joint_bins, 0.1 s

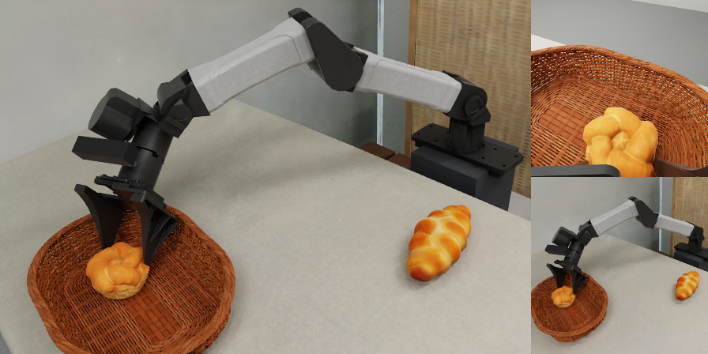R joints -24 154 138 -29 -41 -32, 619 -172 40, 75 38 -54, 44 -90 -1, 74. Camera 792 459 548, -48 -68 -55, -77 63 -11

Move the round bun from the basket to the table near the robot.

128 127 125 129 130 129 176
